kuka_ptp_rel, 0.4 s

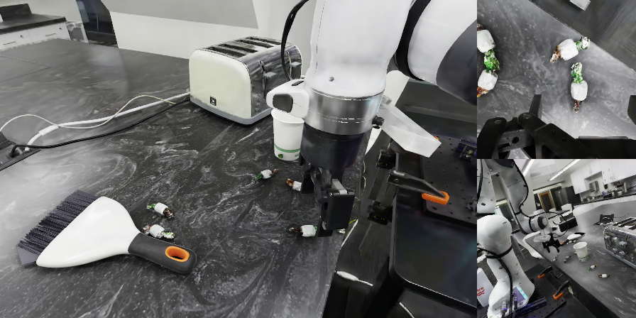R joints 25 16 10 -152 -10 168 14, 328 251 52, -1 -1 -100, -50 87 0, 88. Camera 305 581 385, 35 -73 -59, -90 -43 0

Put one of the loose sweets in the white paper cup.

PTP_REL {A1 -0.26, A2 0.01, A3 0.14, A4 -0.08, A5 -0.25, A6 0.10, A7 0.12}
GRIP(88.0)
